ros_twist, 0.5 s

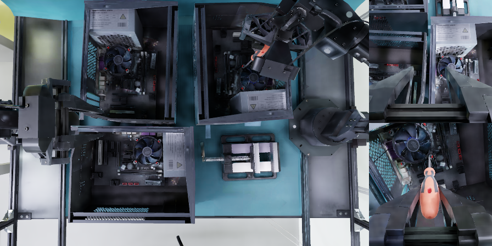R 198 -198 252, -1 1 -100, 25 97 1, 21. L 2 186 353, 0 -71 -71, -100 -1 1, 41. Camera -19 14 830, 5 -2 -100, -1 -100 2

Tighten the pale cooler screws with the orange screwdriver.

right_twist: {linear: {x: -0.001, y: -0.001, z: -0.016}, angular: {x: 0.00, y: 0.00, z: 0.00}}
right_gripper: {position: 0.000}
left_twist: {linear: {x: 0.000, y: 0.000, z: 0.000}, angular: {x: 0.00, y: 0.00, z: 0.00}}
left_gripper: {position: 0.042}
